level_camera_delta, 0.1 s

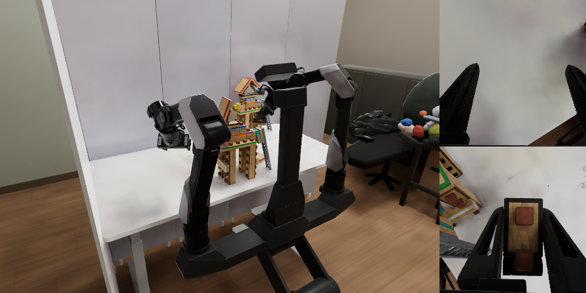R 168 389 1182, -70 71 9, 12 -1 99, 31. L -161 423 922, 2 71 70, 100 0 -3, 82. Camera 613, 0 41 91, 100 0 0

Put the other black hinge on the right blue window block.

R485483476500489501469 L500500500500500500501
